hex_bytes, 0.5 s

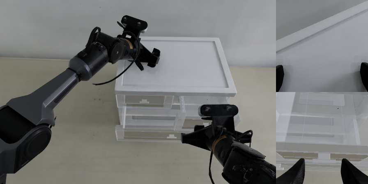R 191 533 284, 3 71 71, 100 -3 -1, 45. L 16 473 539, 41 63 66, 85 0 -53, 99. Camera 716, 0 79 61, 100 0 0

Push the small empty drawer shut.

9477F893F7F48028048818027FD802800801800000
